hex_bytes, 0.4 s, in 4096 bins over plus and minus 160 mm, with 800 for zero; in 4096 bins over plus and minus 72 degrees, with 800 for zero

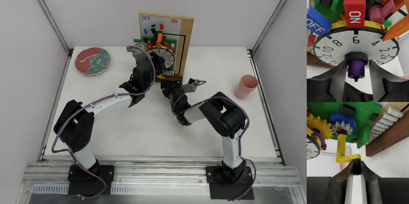R 46 843 599, -13 13 98, 41 91 -6, 14. L 14 709 612, 23 14 96, 85 -50 -13, 40. Camera 962, -1 87 50, 100 1 0

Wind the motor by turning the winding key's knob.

8097D980D80C805808FFF81D81179D82780684D577
